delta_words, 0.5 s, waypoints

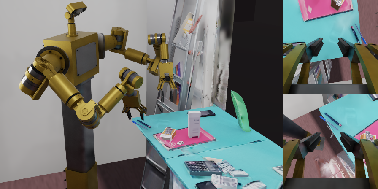R -29 760 1708, 13 83 54, 98 -3 -19, 59. L 154 731 1903, 6 94 -34, -98 0 -18, 46. Camera 860, 0 34 94, 100 0 0

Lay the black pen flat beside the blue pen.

R left 22 up 18 near 82 tipnear 3 cw 19 tipleft 3 open 1 L right 0 open 1
